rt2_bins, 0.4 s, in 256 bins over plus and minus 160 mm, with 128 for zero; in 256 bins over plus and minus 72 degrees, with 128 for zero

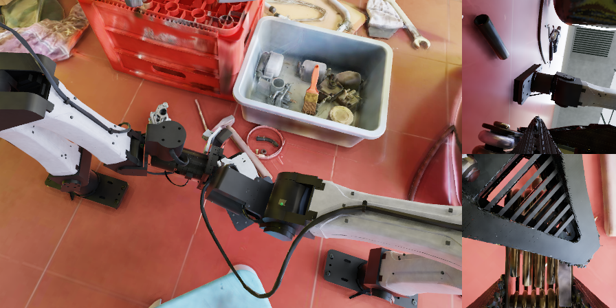R 61 -34 109, 28 29 -91, 74 -68 1, 40. L 99 -21 120, 10 -96 -26, 10 -25 96, 0. Camera -113 -59 728, 39 12 -91, 31 -95 1

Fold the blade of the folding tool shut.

0 129 129 129 129 127 128 255 125 146 151 129 128 128 174
